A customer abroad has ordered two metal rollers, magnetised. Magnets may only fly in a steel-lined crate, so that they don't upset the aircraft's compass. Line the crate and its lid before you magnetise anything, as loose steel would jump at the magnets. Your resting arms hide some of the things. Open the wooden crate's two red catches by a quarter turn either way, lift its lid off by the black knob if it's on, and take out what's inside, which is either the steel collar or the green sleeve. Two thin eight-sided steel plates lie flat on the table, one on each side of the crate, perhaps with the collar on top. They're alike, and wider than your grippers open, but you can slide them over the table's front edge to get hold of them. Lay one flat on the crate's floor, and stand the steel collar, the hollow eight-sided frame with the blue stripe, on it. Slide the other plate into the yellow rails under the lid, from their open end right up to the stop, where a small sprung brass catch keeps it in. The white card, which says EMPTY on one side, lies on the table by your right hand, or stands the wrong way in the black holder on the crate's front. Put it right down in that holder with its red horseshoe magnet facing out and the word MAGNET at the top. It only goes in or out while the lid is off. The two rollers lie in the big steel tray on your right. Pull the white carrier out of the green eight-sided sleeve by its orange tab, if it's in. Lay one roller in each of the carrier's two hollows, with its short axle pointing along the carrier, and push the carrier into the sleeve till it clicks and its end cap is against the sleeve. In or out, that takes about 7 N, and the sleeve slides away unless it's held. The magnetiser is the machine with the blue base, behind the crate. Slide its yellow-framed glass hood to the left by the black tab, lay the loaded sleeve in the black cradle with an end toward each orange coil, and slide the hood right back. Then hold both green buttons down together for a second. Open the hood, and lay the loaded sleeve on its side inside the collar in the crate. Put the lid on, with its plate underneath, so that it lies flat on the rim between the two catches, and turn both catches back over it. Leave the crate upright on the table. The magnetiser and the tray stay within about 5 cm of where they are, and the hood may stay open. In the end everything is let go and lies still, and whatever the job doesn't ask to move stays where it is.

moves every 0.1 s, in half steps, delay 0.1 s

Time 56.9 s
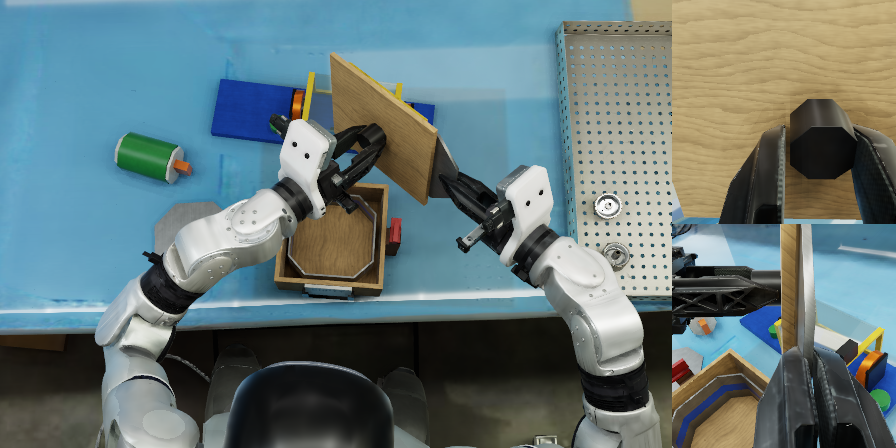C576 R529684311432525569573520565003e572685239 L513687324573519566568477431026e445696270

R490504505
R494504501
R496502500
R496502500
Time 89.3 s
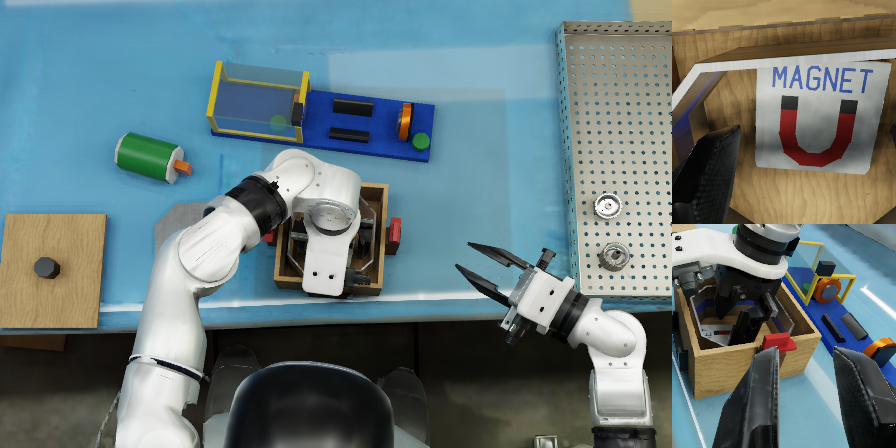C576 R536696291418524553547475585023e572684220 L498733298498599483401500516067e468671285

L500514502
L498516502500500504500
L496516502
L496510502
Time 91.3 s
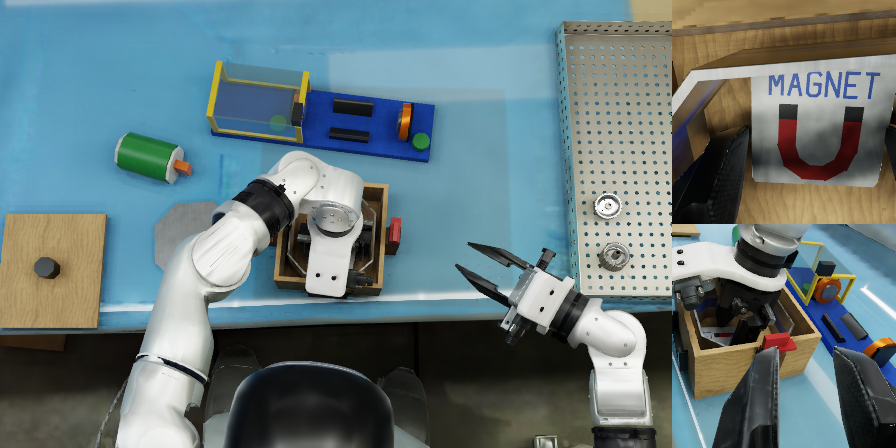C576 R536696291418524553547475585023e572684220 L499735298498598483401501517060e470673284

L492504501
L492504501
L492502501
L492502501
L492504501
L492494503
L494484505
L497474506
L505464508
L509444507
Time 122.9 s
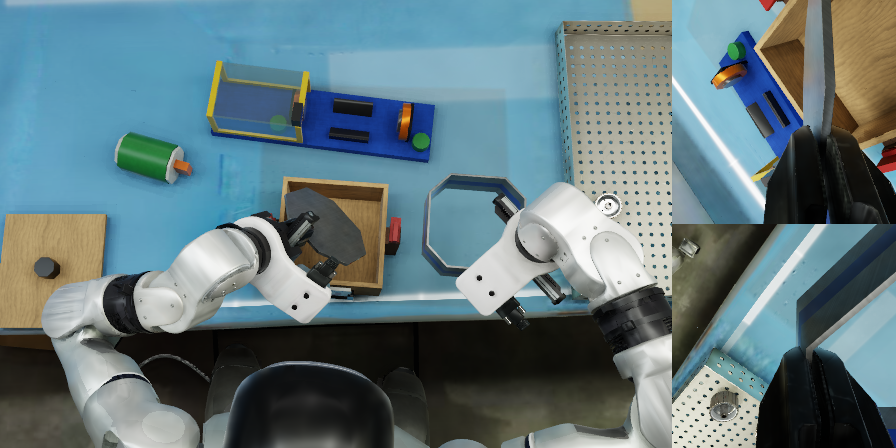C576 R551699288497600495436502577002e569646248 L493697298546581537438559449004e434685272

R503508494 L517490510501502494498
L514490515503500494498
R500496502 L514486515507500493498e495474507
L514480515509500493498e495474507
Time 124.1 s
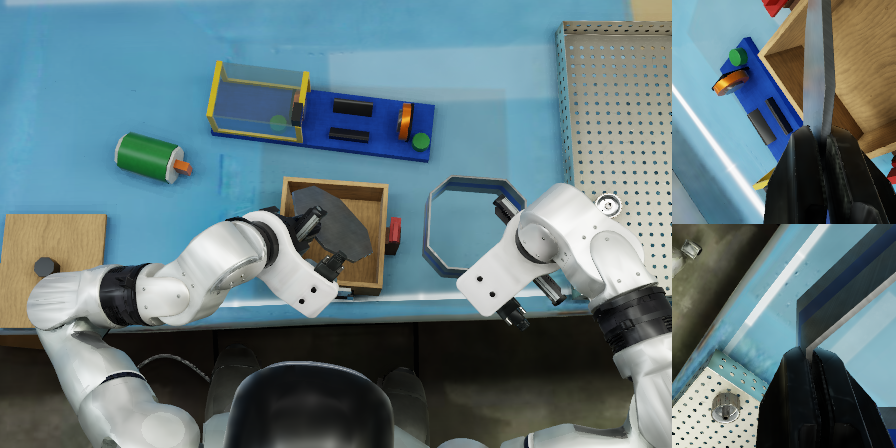C576 R551699288497600494436503577002e569645248 L495697299548580536438560448004e433679274

hold
hold
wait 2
L502522502
L507542505498500502498
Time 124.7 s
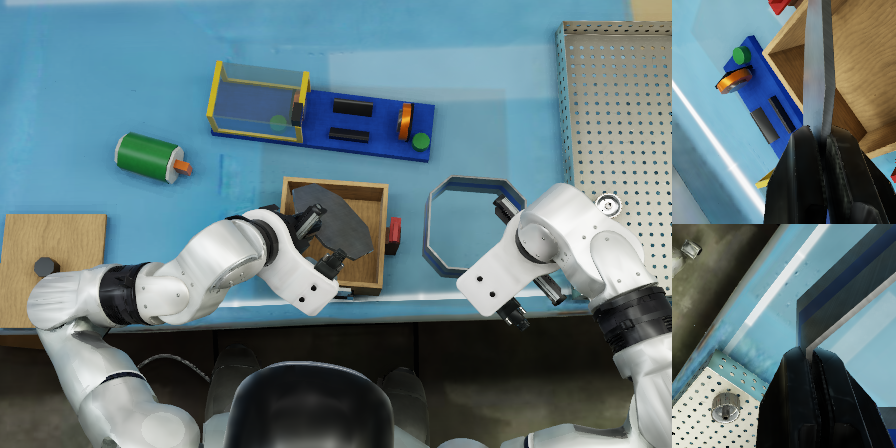C576 R551699288497600494436503577002e569645248 L496697299548580536439560449004e433679274

L507560507497500506498
L507562509497500506498
L505564508497500506498e502512496
L507562505497502506498e504512496
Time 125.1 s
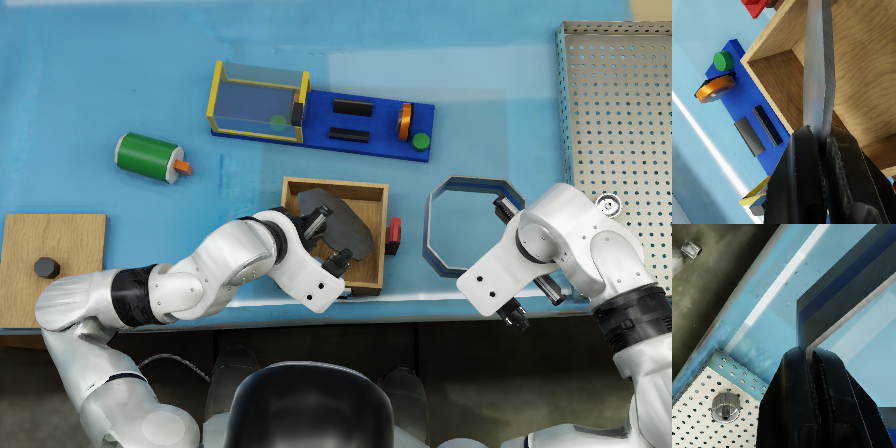C576 R551699288497600494436503577002e569645248 L497706301546581535438558447004e434683273

L504550504496502504498
L504536504
L504526502
L506522501
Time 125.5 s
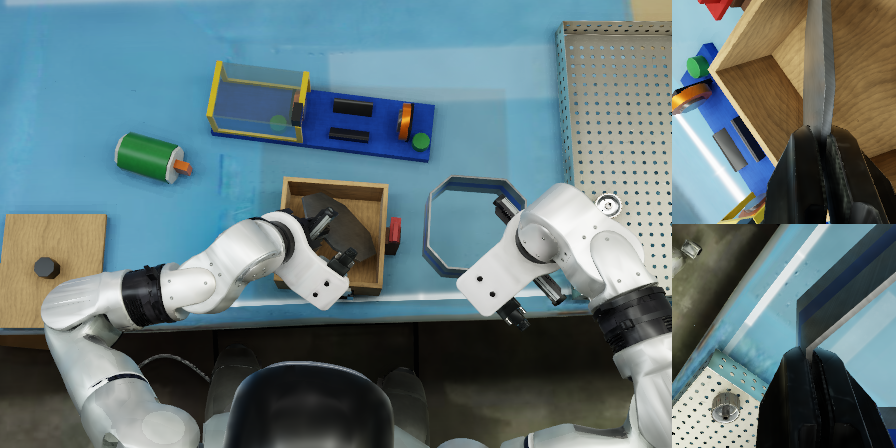C576 R551699288497600494436503577002e569645248 L498714302545583533437556446004e434684272

L502516500
L502510498
L497510492502500502514
L493512491502500502505
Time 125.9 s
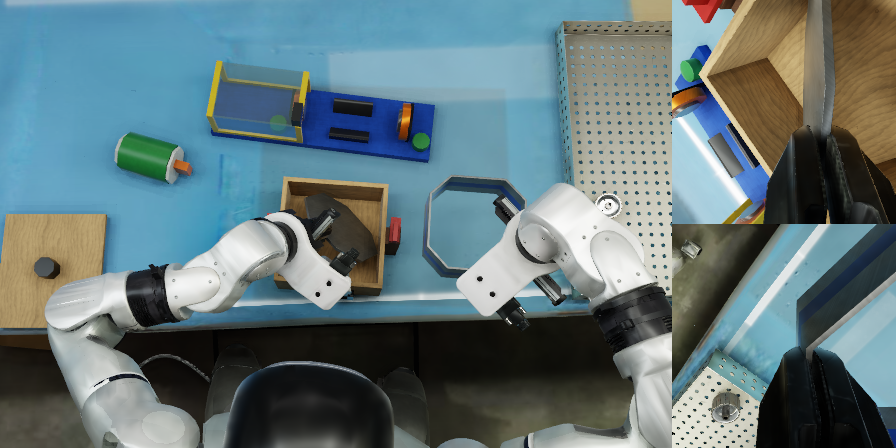C576 R551699288497600494436503577002e569645248 L498716302545583534437556447005e435685272

L490516485
L488518483
L488520483497500506507
L488522483497500506507
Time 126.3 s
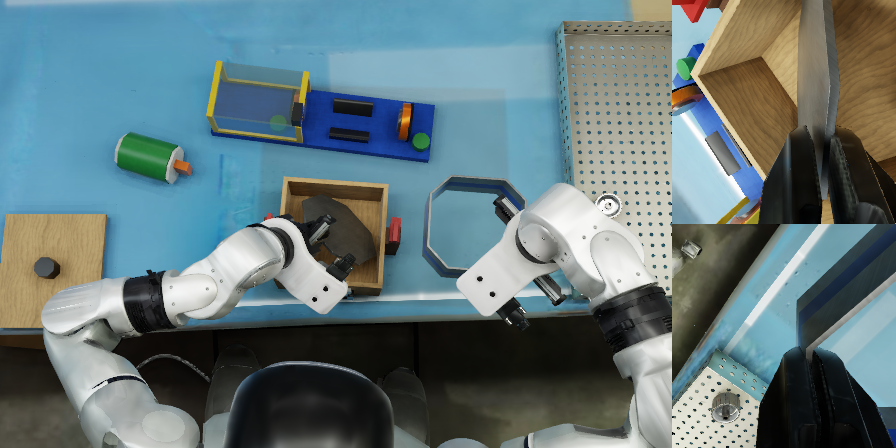C576 R551699288497600494436503577002e569645248 L497718301545582535437557447008e433686271

L488524483495502507506
L488524481493502507500
L490524485493502509500
L490526485491500511500
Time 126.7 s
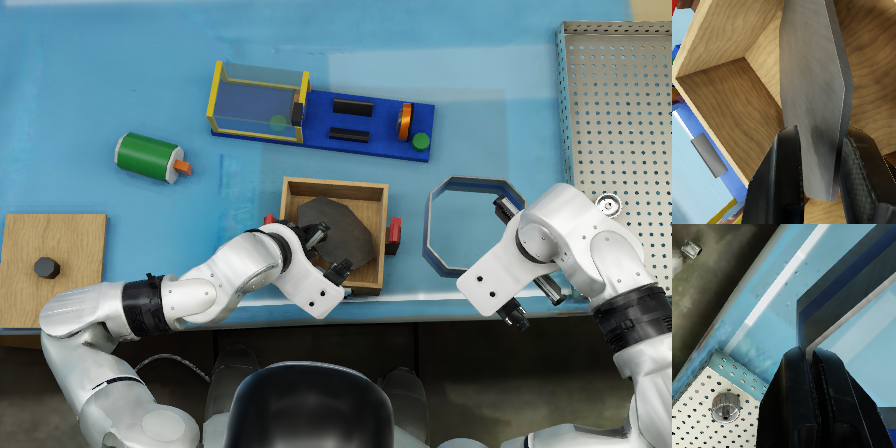C576 R551699288497600494436503577002e569645248 L496721300543584534436554446015e433687270

L489528487489500513506
L493526489489502511506
L495526490487502513509
L497526490484502516506
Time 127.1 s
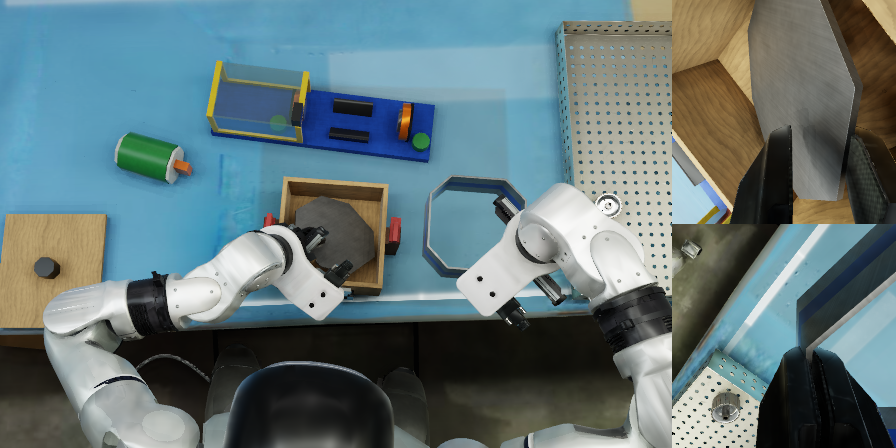C576 R551699288497600494436503577002e569645248 L494724299538587531433549444022e434687271

L499528492482502520508
L497530492482500520506
L497530492480500522510
L497530494480500522508
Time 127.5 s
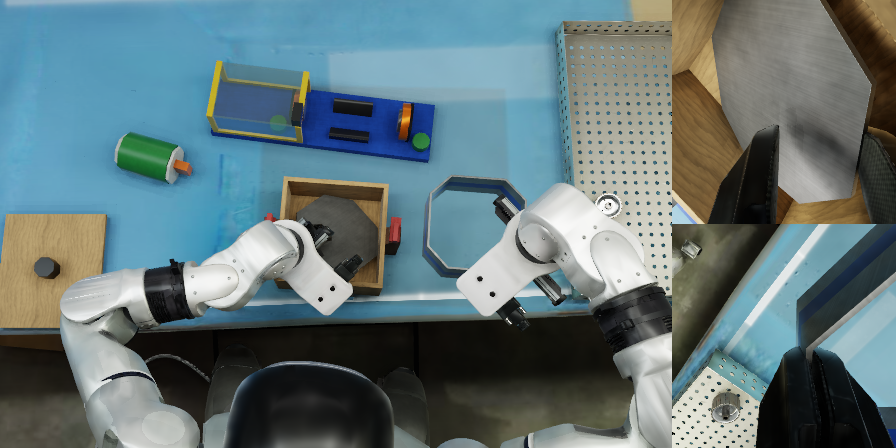C576 R551699288497600494436503577002e569645248 L495727299529593523429537440033e438686274

L499528494480502522511
L500528496482502520507
L497520494485502514500
L495512494491500509500e509484511
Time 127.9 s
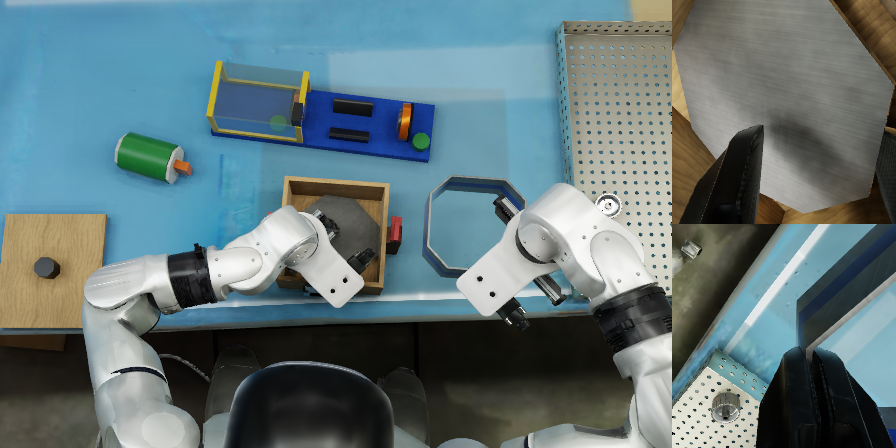C576 R551699288497600494436503577002e569645248 L495731300519597514425523437046e444686277

L495496492496500504500e499478512
L495486490
L495478488
L495474488
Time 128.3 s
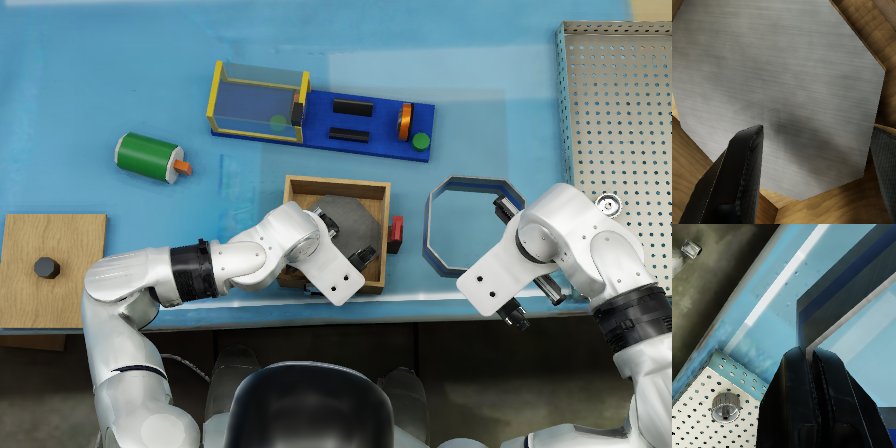C576 R551699288497600494436503577002e569645248 L495730299516598512425520437046e444683279

L493460487
L488452483e489458511
L488444481e487448511
L486446477492502503500
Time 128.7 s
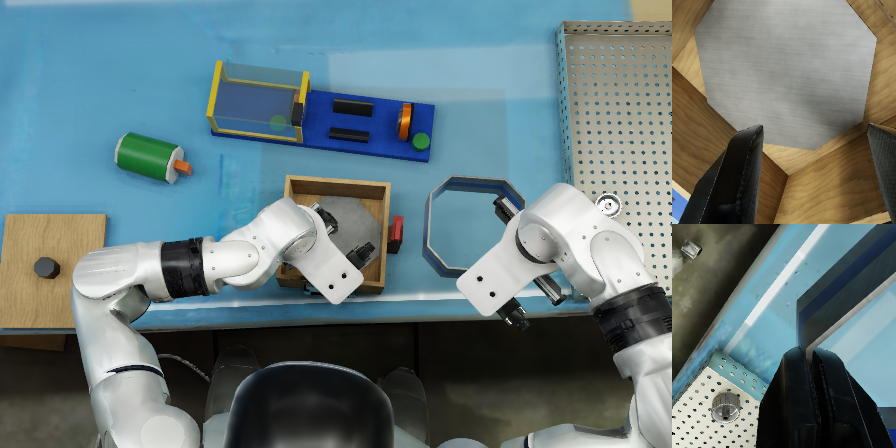C576 R551699288497600494436503577002e569645248 L494721300518597515425523438046e443678280

L488474477490502503500
L492490485492500503500
L493500491
L493502495
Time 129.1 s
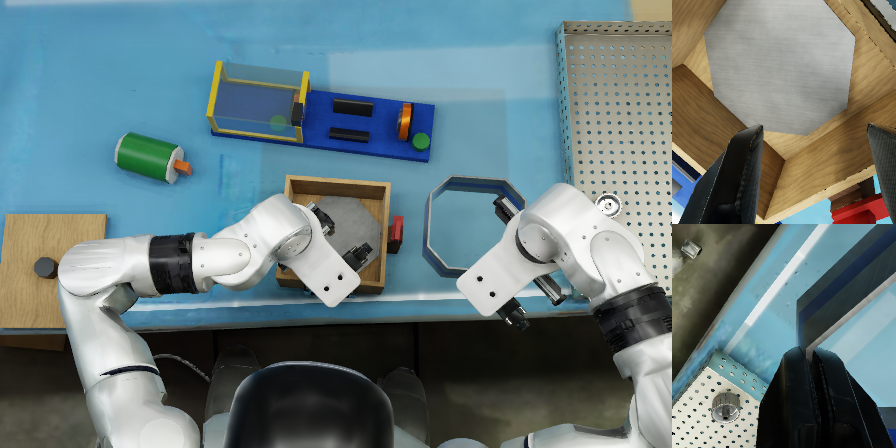C576 R551699288497600494436503577002e569645248 L493716297518598512425521438046e441673281

L493502495
L493502495
L496502496
L498502498
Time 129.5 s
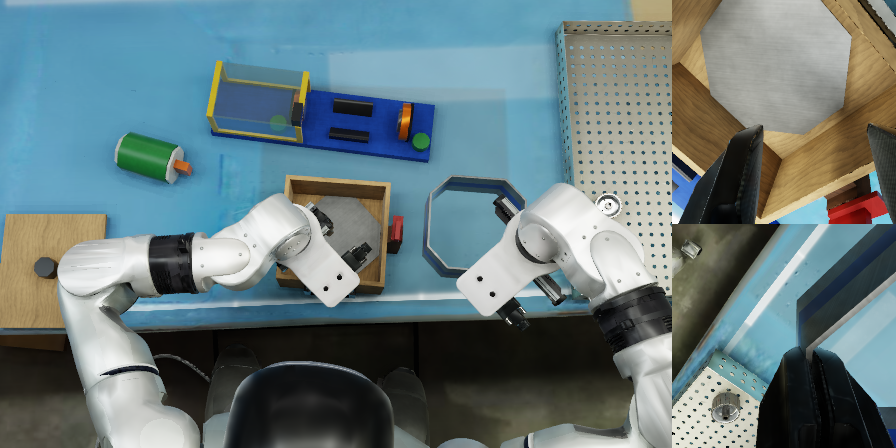C576 R551699288497600494436503577002e569645248 L493716297517598511425520437046e441673281

hold
hold
L496472500
L494444503500500502500
L474442517503492506517
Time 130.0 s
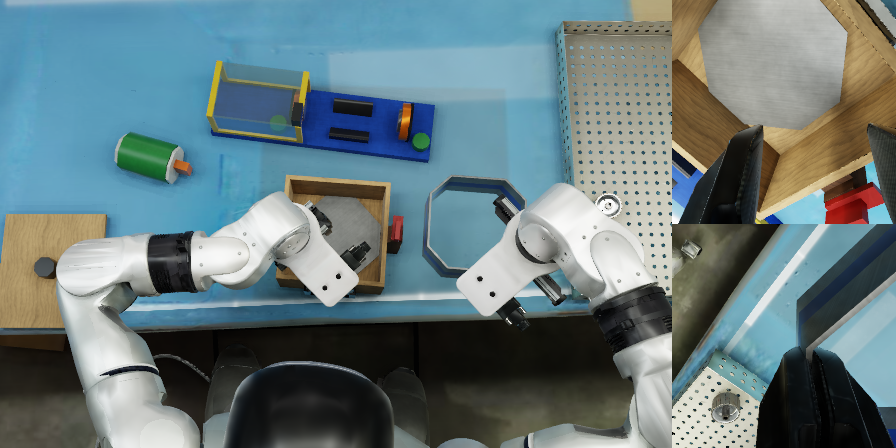C576 R551699288497600494436503577002e569645248 L492714297516598511424519437046e441671281

L451460529501484512517e479448494
L439474535499482514509e475448489
L436490537499480514505
L434504537497480514505
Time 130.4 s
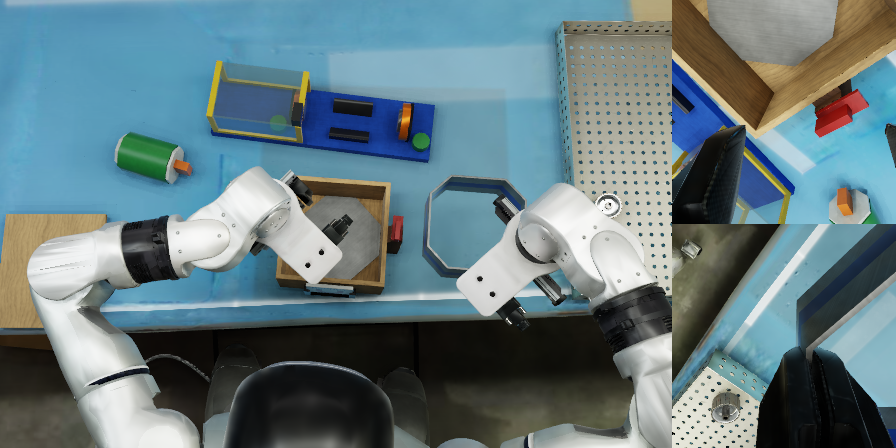C576 R551699288497600494436503577002e569645248 L484705303508599515429516431063e438663280

L430506544502480516500
Re494488501 L453504531501486512500
Re492486501 L451506533503486512500e493474495
R500504498 L442508540503482514500e495472494
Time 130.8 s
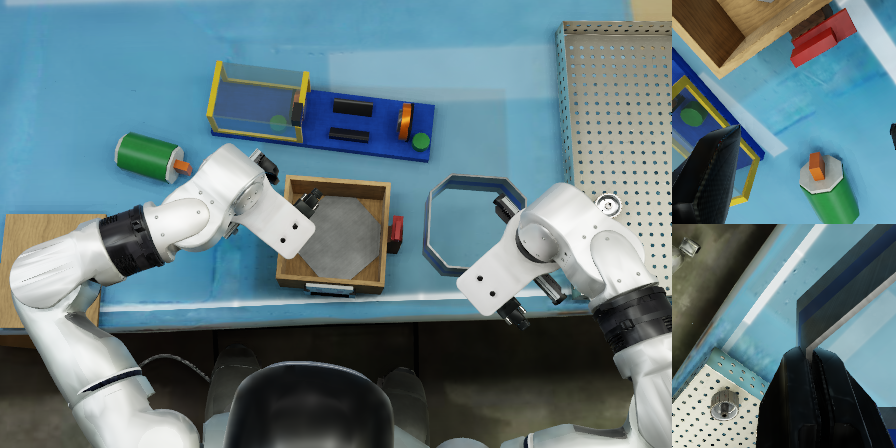C576 R551698288497600496436501576002e568644248 L473706309497599516435511425067e435660278

R502508496 L428516544502478516500
R500500500 L449518530499484512500
R498496502 L447512534501484512500
L438512539503482514500
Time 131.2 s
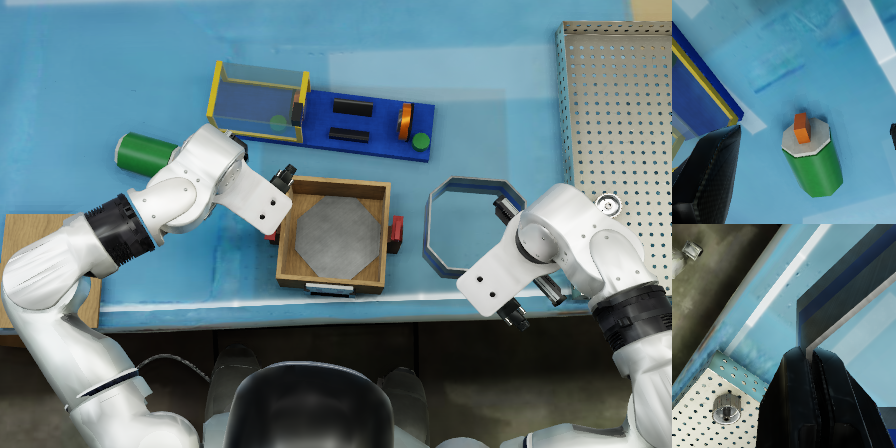C576 R551700287497600494436503577002e568644248 L465707314489598515442506419067e435658278

L427512548504480516500e506492503
L447512534501486512500e508488503
R470500503 L447516532501484512500
R440500506 L441524532501482514500
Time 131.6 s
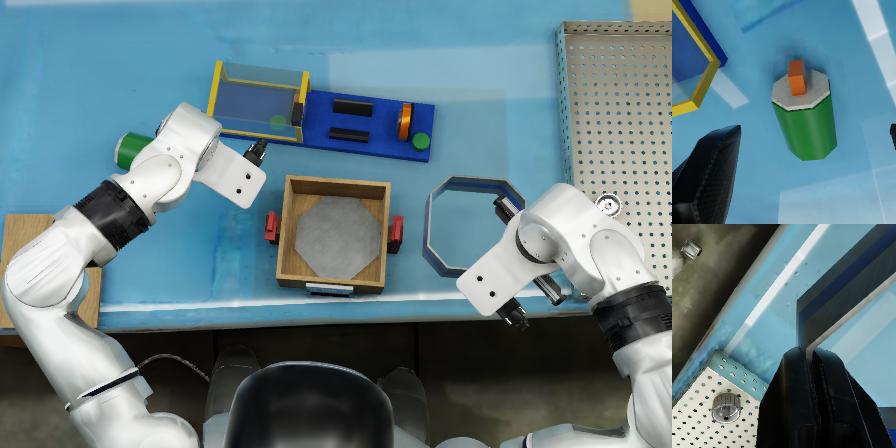C576 R551699288498600494436503577002e567643249 L454709321479597516450504413067e436657278

R418500507e467474534 L428526544504478516500
R444498506e476478523 L447520530501484512500
R448500503 L447524530503486512500
R444504502 L441532534503484514500
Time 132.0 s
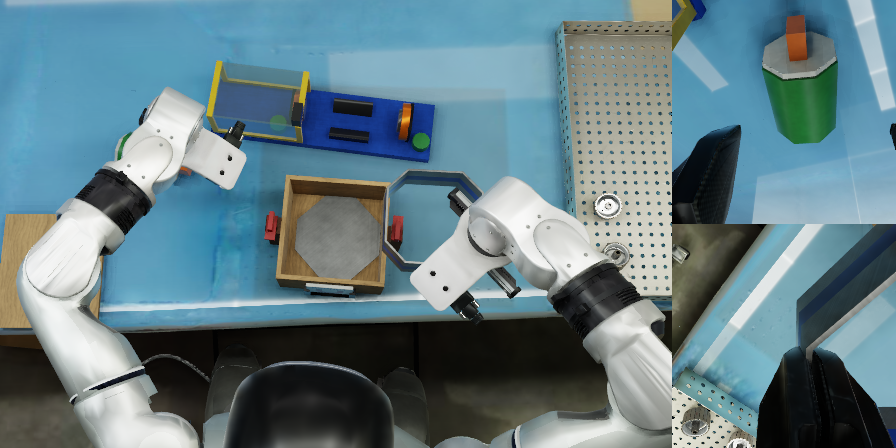C576 R539699290497600495435502576002e563639254 L446713326472595514458501409067e439659280

R422502506 L430542540504482516500
R445498508 L443526530503486514500
R447496510 L461510514503490510500
R439496510 L478500504501496506500
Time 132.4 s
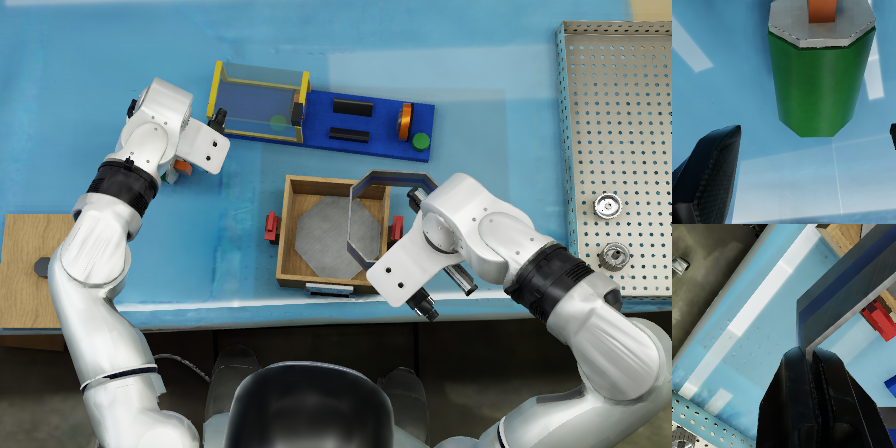C576 R528700290498600493435504576002e556637260 L439718332465593513465500406067e443664282

R423496510 L486502499
R447492512504506504498 L488502499
R459500512504506504498 L490502499
R465508514504504502498 L490502501
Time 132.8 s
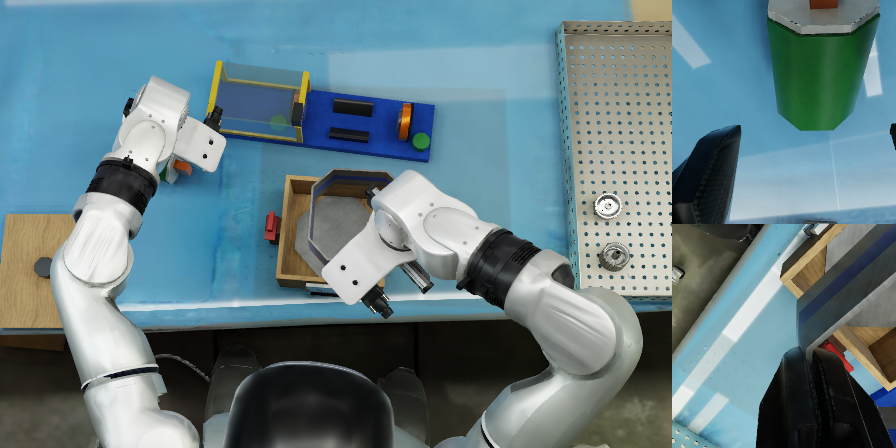C576 R517700291498600493435504576002e549636265 L437718332464593513466500406067e443664283

R463512512 L494502501
R477508510
R491510509
R499514506
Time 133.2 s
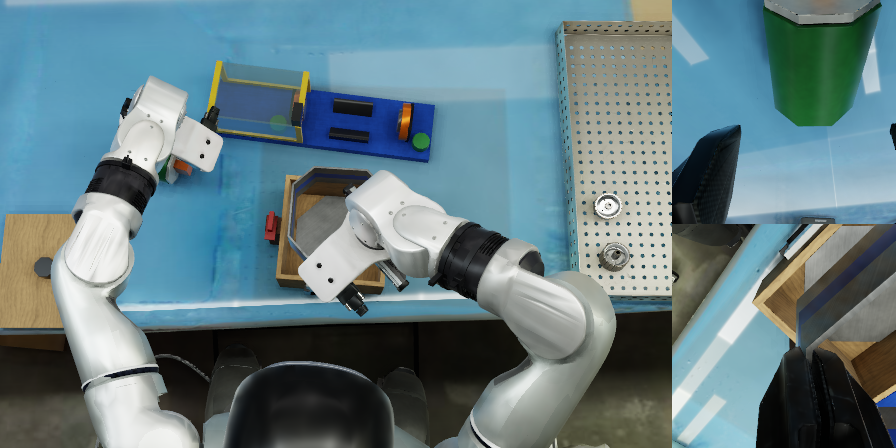C576 R511702292498600494435503576002e545637268 L436718332463592512467499406067e444664283

R501518506
R502518504
R504518504
R506518503
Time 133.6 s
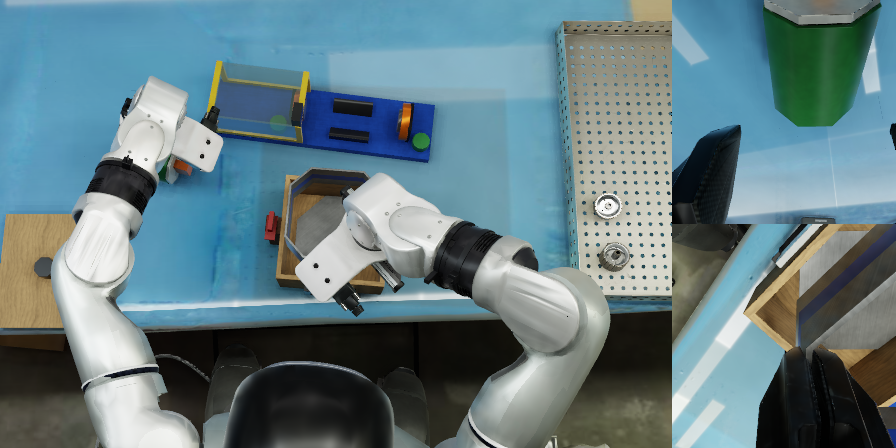C576 R510705292496600494436502577002e544638269 L436719332463592512466499406067e444664283

R507516505
R507510505
R506504503
R506502503
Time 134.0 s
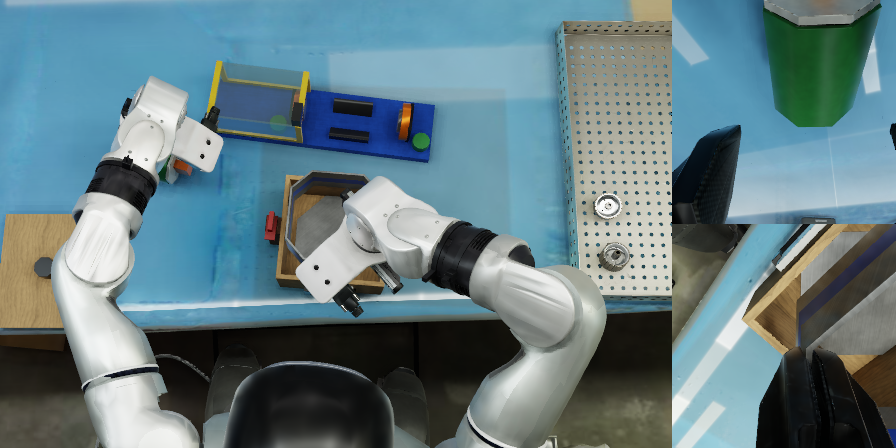C576 R510708292496600494436503577002e544639270 L436719332463592512466499406067e444664283

R506502503
R507500505
R507500505
R506500503
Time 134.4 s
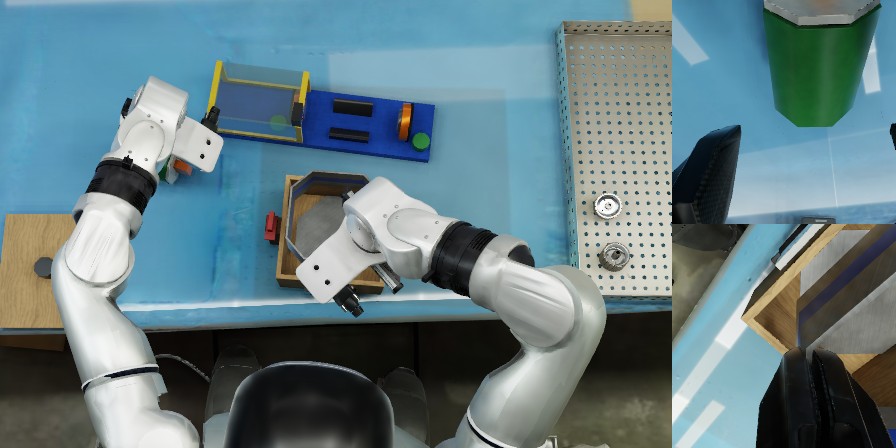C576 R510708292497600494436502577002e544639270 L436719332463592512466499406067e444664283

R504500502
hold
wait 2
R502506502 L500514498500496500500
R502514504 L498530496500492500500
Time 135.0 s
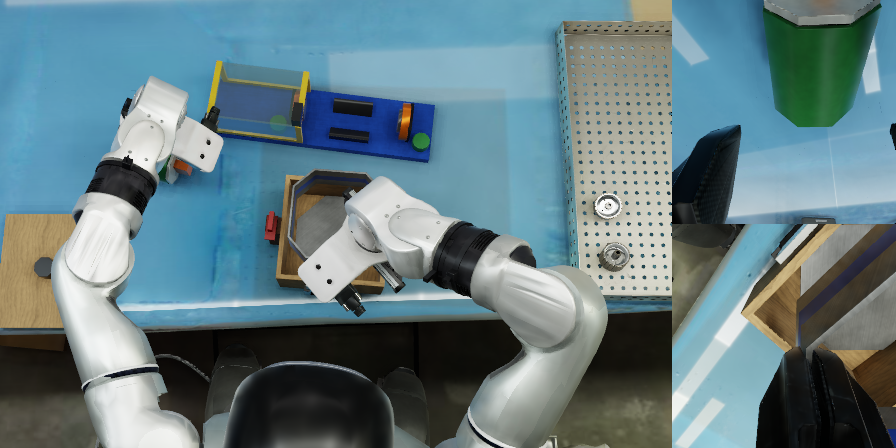C576 R511708292497600495436502577002e544640270 L437719332463592512466499406067e444665283

R500530504 L498538496502494500500
R499540506 L496538498
R498548504 L498538500
R499548506 L500536502
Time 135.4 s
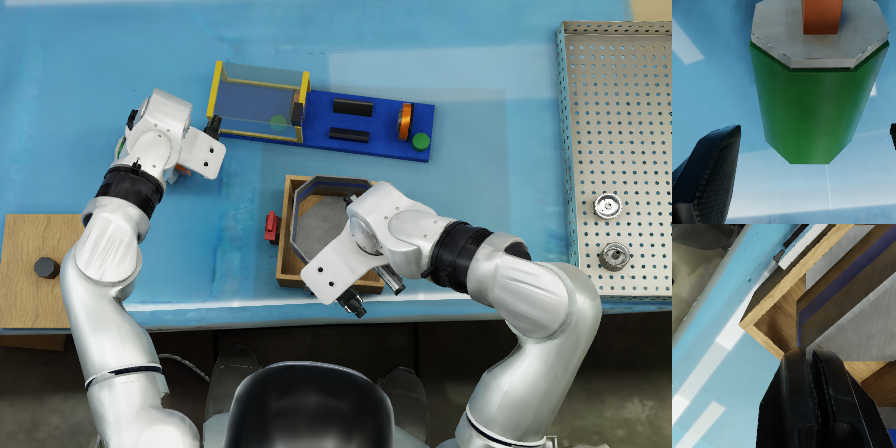C576 R511714292497600493436503577002e544642272 L436726331463592512469499405067e445668283

R499532506 L496522502
R499526506 L496518502
R499526506 L496520500
R498528502 L498522500
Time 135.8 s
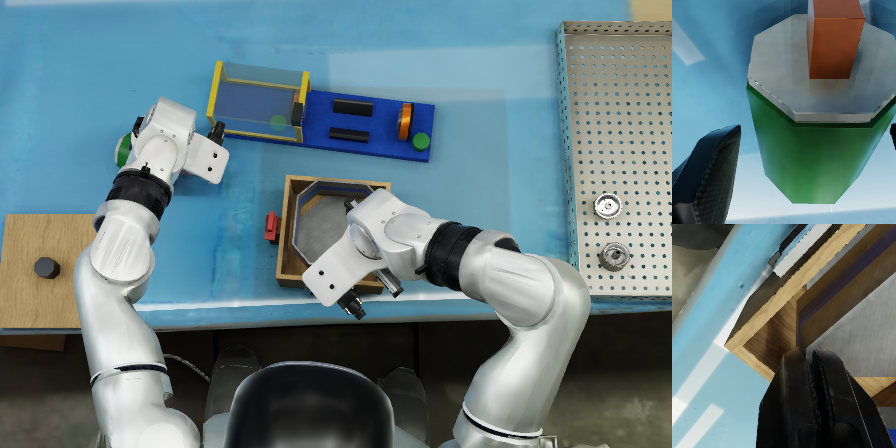C576 R511720292497600494436503577002e543646274 L437731331463592512469500405067e447671283

R498520502 L496514500
R498516504 L496506500
R498516504 L496502500
R498514502
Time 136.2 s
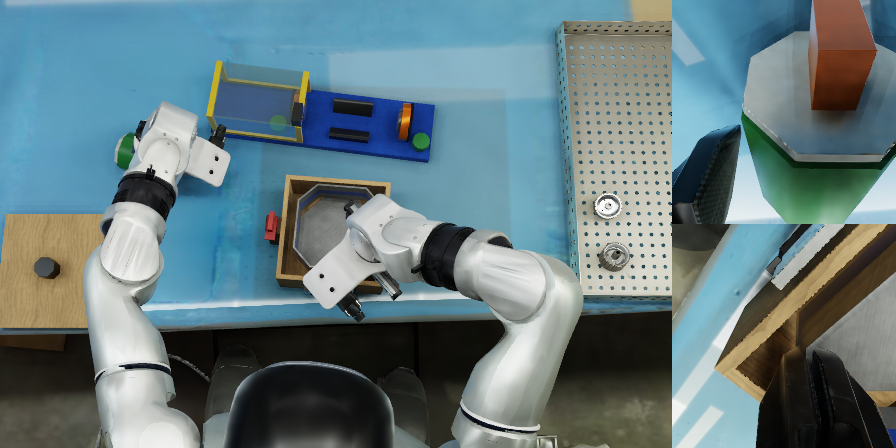C576 R511724292497600494436503577002e542649275 L437733331463592512469500405067e448673283

R500514502
R500516502
R502516502
R502510502
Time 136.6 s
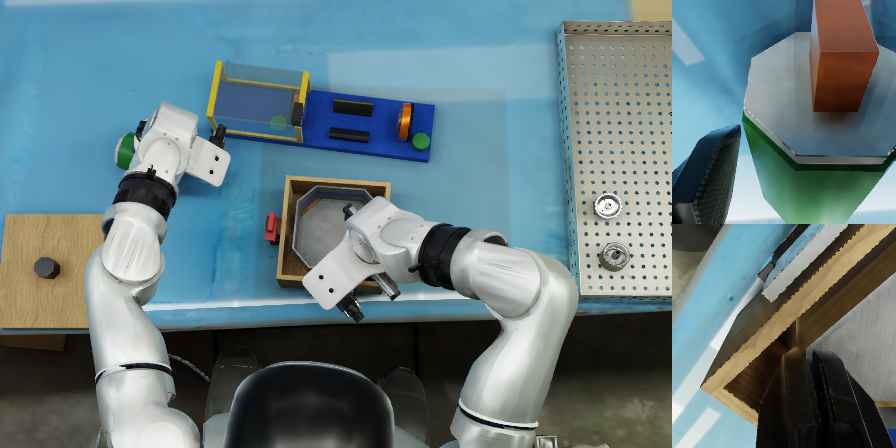C576 R511727293497600495436502577002e542650275 L436733331463592512469500405067e448674283

hold
hold
R502502498
R502502498
R502502496
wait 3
R500502498498500498514 L500498500500498500495
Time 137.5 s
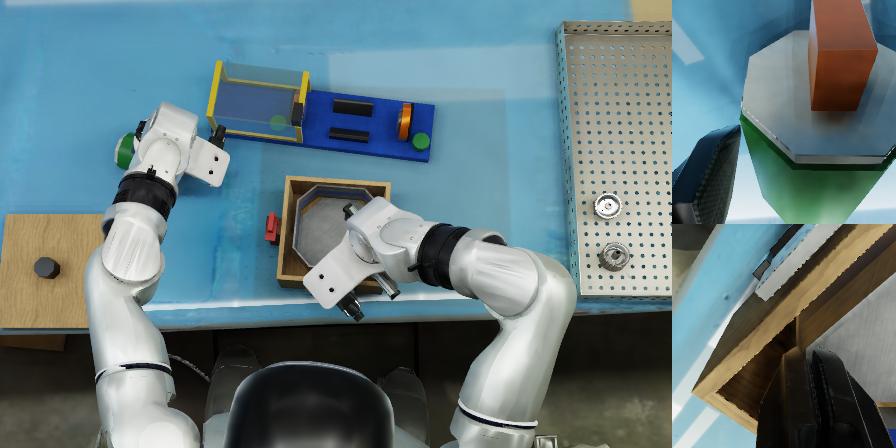C576 R511727293497600495436501577002e542651276 L436733331463592512469500405067e448674283

R498500498498500500508 L500500500500498500495
R500498500 L500500500500500500495
R502496500 L502500500500500500495
R502488502 L502500500498500500495
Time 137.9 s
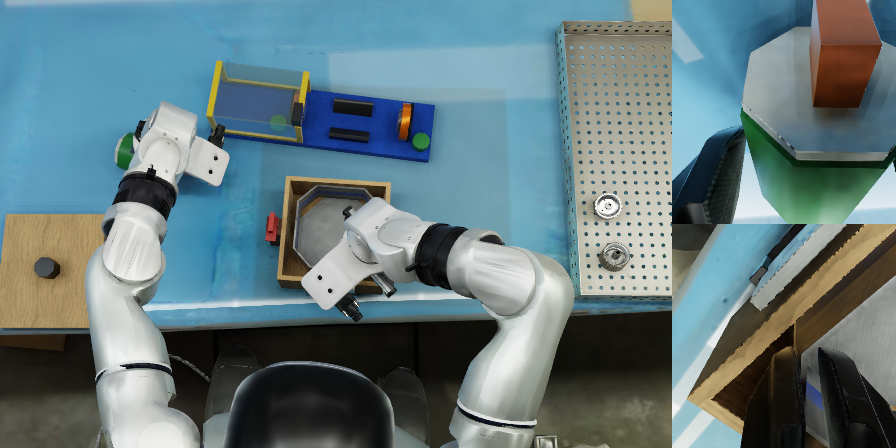C576 R510727293497600495435501576010e541651276 L436733331463592512469500405061e449674283

R502480502 L500500500500500500495
R500472502 L498498498500500498495
R498468500 L502498498500500498495
R496460500 L511500489497500488495
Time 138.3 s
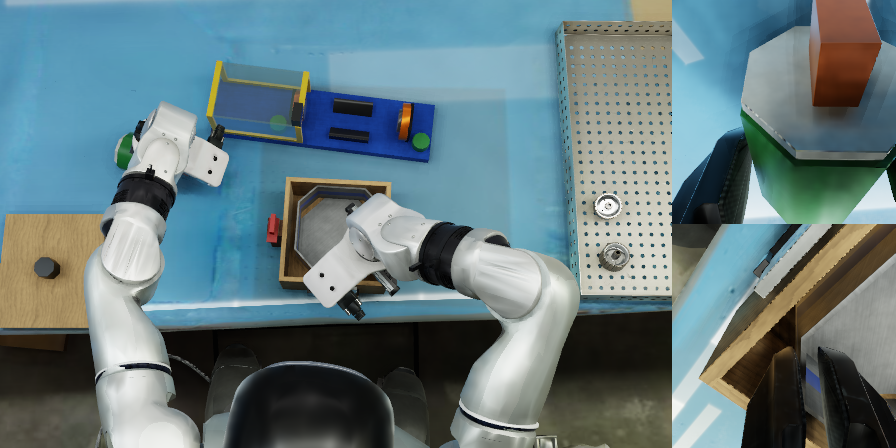C576 R512724293498600495436503577009e542648274 L436733331463592512469500405053e447673283

R492454499 L516500480494502479495
R490450499 L525500471491504469495
R490448497 L531502467488504465495
R492448497 L536504464486506463508
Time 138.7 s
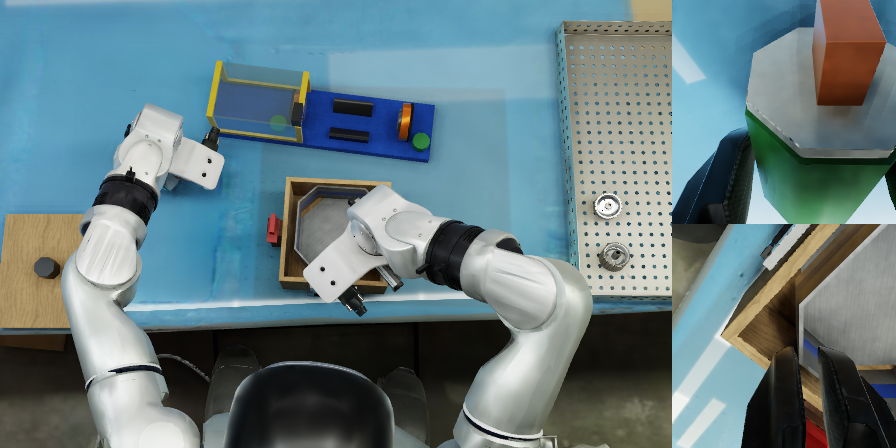C576 R512716293499600495437503577009e543644273 L437733329473596510470501405052e443671282

R492452497 L536506464486506465500
R490466497 L529504473491504475500
R490482499 L526502477494504477500
R490492499 L526500477494504477500
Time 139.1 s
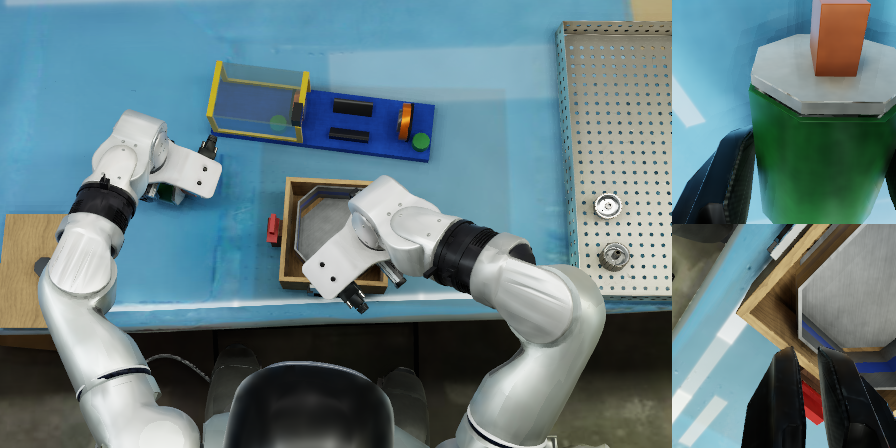C576 R512709293498600494437503577009e544640270 L440733323490599504469501405052e438670279

R492494501 L526500477491504475500
R492494503 L520502482494502483500
R492494503 L518502484494502485500
R492494503 L514500484494502485500
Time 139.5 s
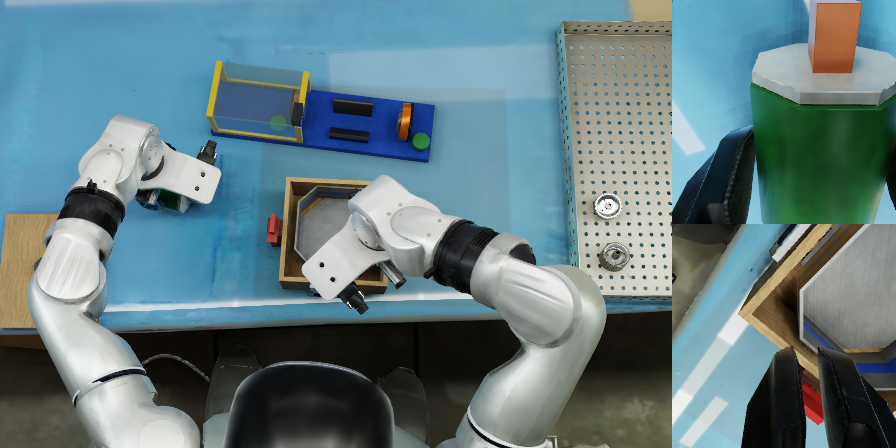C576 R512709293498600494436503577009e544640270 L443733321499600501468500405052e436670278

R494496503 L516500482494502481500
R496498502 L518500482494502481500
L514500484496502484500
L511500491497502490500
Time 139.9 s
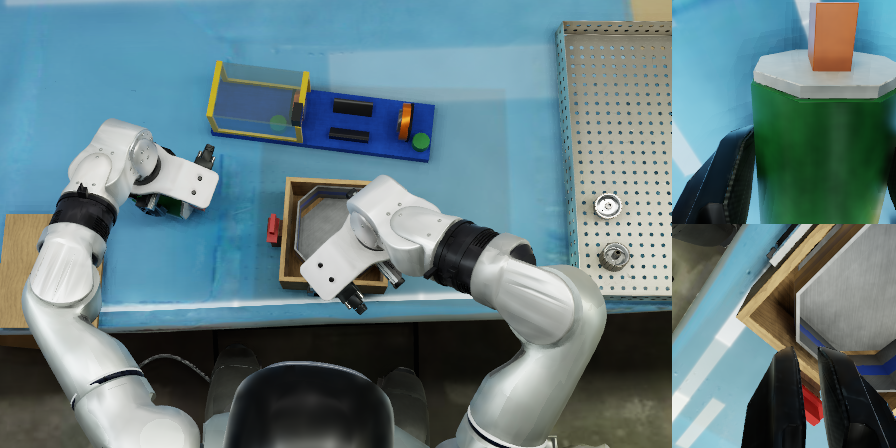C576 R511709293497600494436503577009e544640270 L444733318508600498467501406052e434671277

L510500495499500494500
L508500497
L508500497
L506500497
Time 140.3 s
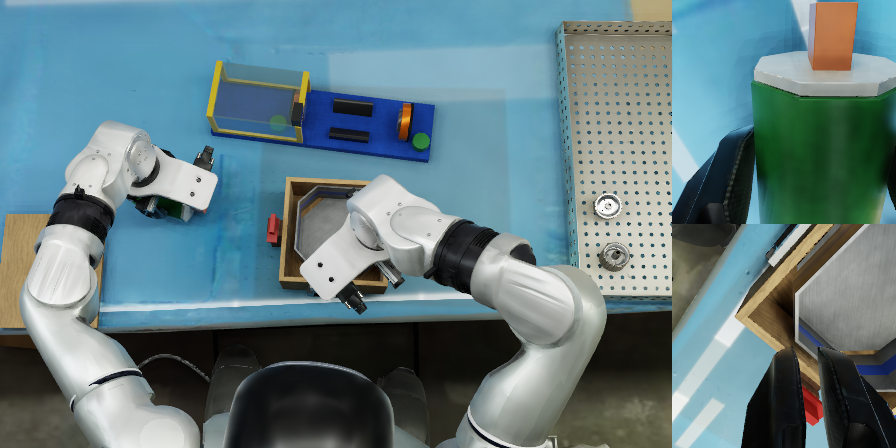C576 R511709293497600494436502577009e544640270 L445733317509600497467500406052e434671277

L506500497
L504500498
hold
hold
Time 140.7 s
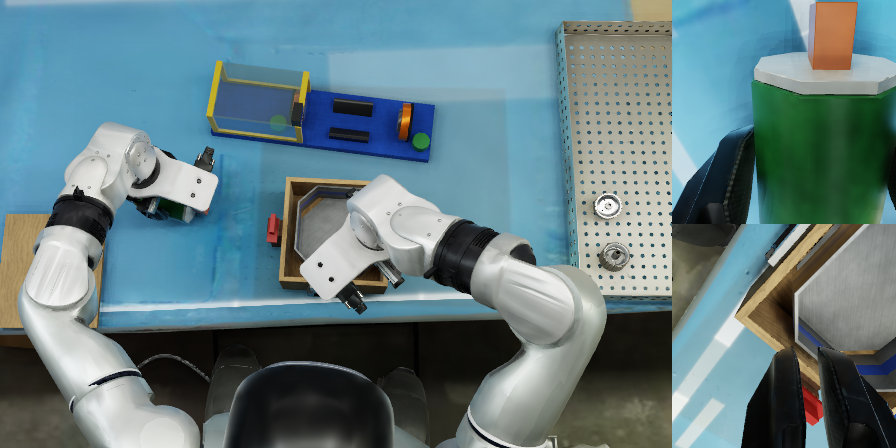C576 R511709293497600495436502577009e545640270 L445733317511599497467501406052e433671276

hold
R500494502497510510505 L500500500500500500490
R500490502496520523505
R500488502493526531507 L500498500
R498490498493526533505
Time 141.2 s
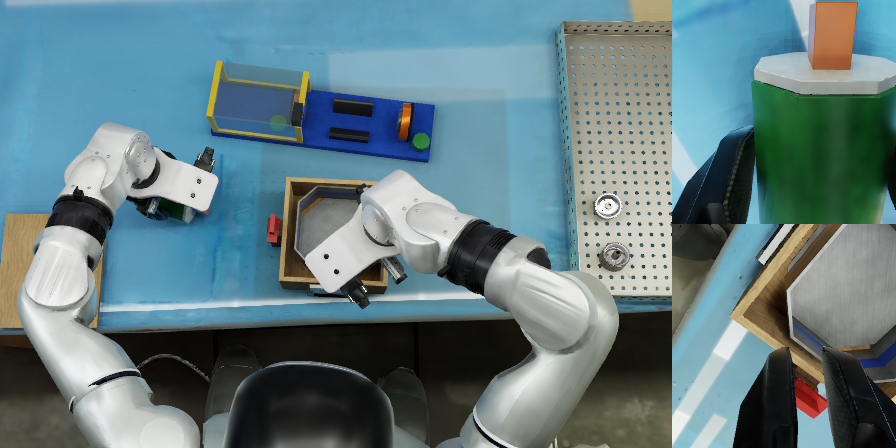C576 R512707294488599495443497582014e548641269 L445733317511599497467501406052e433670276

R494490497491524533508 L500484500
R494490497491524533506 L500470502
R494490497491524533508 L500458502
R496488498493526533506 L503452506
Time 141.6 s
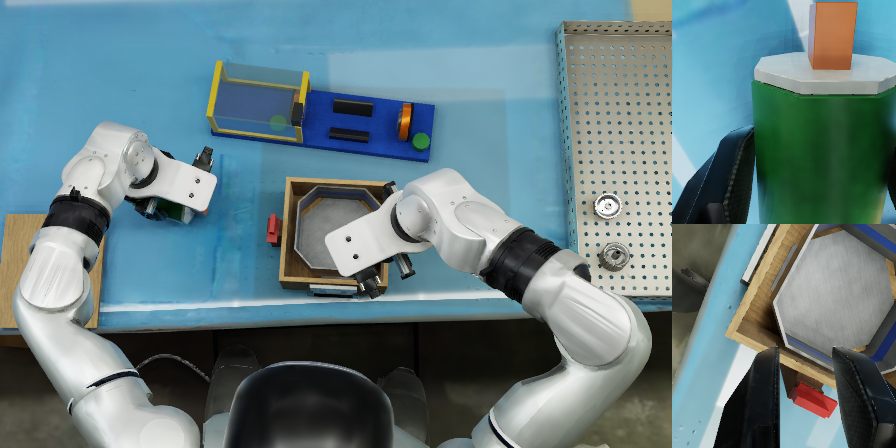C576 R512705295468594495459491591024e555643265 L445731317511599496467500406052e432669276

R494488497493524533508 L506450503
R492488497492524535505 L508450503
R492486497492524535505 L522446498500502498490
R492484497492524535500 L534444494500502496490
